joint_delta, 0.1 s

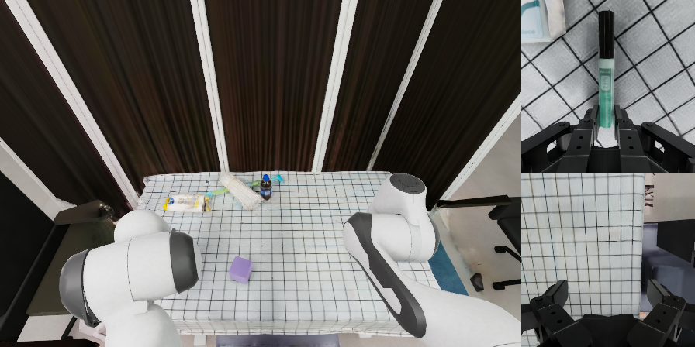R joints -1 -41 -1 -153 1 114 46, 339 -255 310, 3 2 -100, -100 4 -3, 85. L joints -8 14 24 -150 -20 162 27, 402 394 28, 0 -1 -100, -61 -79 1, 15. Camera -44 39 1081, 68 1 -73, -1 -100 -2

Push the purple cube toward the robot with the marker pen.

L511513486504483510515485
